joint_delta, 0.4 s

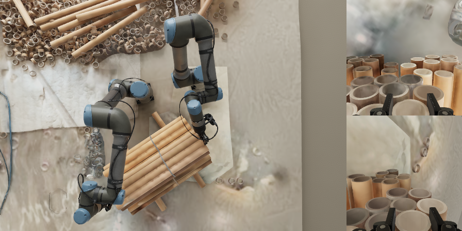R joints -272 -63 -138 -22 96 -105, -431 -104 295, -73 -12 -68, -64 -23 73, 46. L joints 68 -119 -59 -91 98 49, -616 568 290, -6 -11 -99, 94 33 -9, 46. Camera -248 62 1624, 2 -1 -100, -25 -97 1

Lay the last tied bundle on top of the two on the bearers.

R496490491525500498460 L499500489513503498459
